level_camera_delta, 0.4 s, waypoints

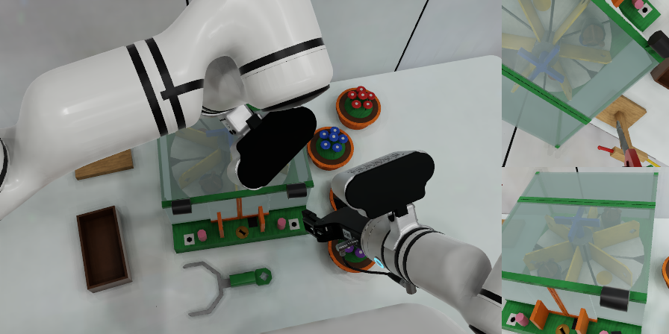R 106 635 230, -31 80 52, 91 9 41, 45. L -121 513 319, -43 83 37, -67 -2 -74, 7. Camera 782, 0 90 43, 100 0 0

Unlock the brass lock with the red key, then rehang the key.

R461470514494532488499 L452565569487524494493
